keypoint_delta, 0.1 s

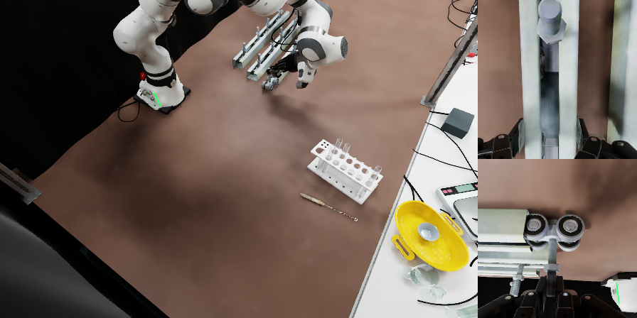R 85 776 1027, -68 57 46, -54 3 -84, 12. L 314 842 1399, 0 100 0, -85 0 53, 57. Camera 870, -5 81 58, 100 7 0

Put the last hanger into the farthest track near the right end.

R503500504493500491505500511 L500500500523500486477500514
